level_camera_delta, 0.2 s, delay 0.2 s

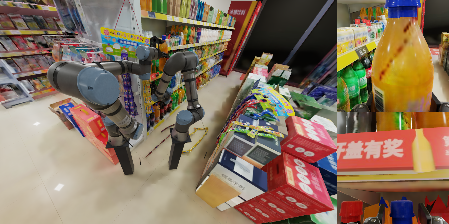R -193 549 1123, -81 -37 45, 49 0 87, 48. L -21 208 973, 38 19 90, 92 0 -39, 69. Camera 1346, 6 63 77, 100 -9 0

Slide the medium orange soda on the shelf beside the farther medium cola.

R498502500500500500452 L500500500500500500460
